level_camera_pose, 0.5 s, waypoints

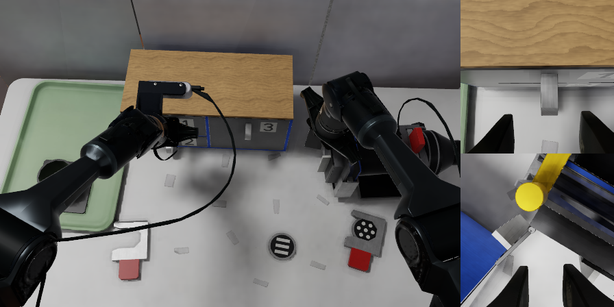R 186 808 440, 2 98 20, 53 16 -83, 21. L -140 811 454, 2 87 49, 100 0 -4, 40. Camera 956, 0 90 45, 100 0 0
R547702360502598520553516417021 L465703364502587549600500496040

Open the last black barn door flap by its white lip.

R547705352500599517503517401022 L465703364501587550600501496040
